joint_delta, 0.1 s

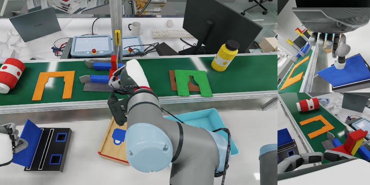R joints 24 -44 120 -106 -315 -192, 553 65 375, 42 77 -48, 88 -47 0, 0, tips -24 112 197, -22 128 202, -33 93 138, -54 91 136, -77 93 132. L joints -53 -74 -106 -204 234 -31, 385 442 196, 50 4 -87, 4 -100 -3, 18, tips 4 111 194, 7 147 197, 21 107 130, 41 110 127, 63 116 119. Camera 182 11 825, 56 -6 -83, -4 -100 5

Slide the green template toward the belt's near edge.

Rt500499500i500499499m500500500r500500500 L494509485506493498508t500500500i500500500m500500500l500500500
